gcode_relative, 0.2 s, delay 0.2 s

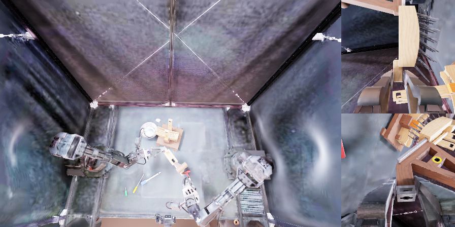R -104 -95 207, 80 21 -56, 46 38 80, 22. L 46 32 212, 40 -91 -3, 11 8 -99, 15. Camera -165 3 1142, 42 -1 -91, 1 -100 1

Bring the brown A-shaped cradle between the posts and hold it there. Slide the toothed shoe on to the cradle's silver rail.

T1 G91 G1 X0.0 Y0.0 Z0.0 A0.0 B0.0 C0.0 S9.5
T2 G91 G1 X-4.2 Y-3.8 Z-0.9 A0.0 B0.0 C0.0 S0.0
